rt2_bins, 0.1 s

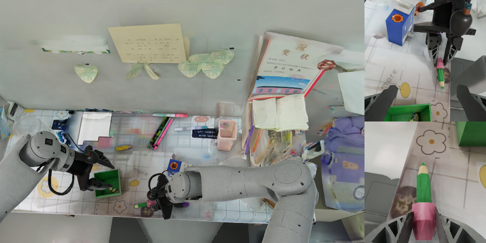R 265 104 33, -11 55 -83, 98 20 1, 24. L 323 222 191, -7 -64 -76, -98 -11 18, 70. Camera 66 -32 1227, 41 2 -91, 4 -100 -1

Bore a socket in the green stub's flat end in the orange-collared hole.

0 128 126 132 133 122 123 229 128 125 128 124 132 129 38
